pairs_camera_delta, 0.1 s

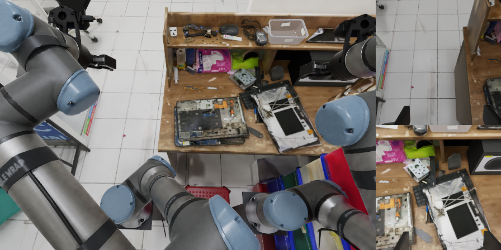R 395 -151 605, 6 -4 100, 100 5 -5, 88. L -279 -179 611, 1 -8 100, 100 3 -1, 88. Camera 908, -1 -44 -90

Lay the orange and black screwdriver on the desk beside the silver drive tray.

R: position x=-7 y=+1 z=+12 | L: position x=+9 y=-8 z=+8 rotation rx=-1.4 ry=+0.2 rz=+4.0
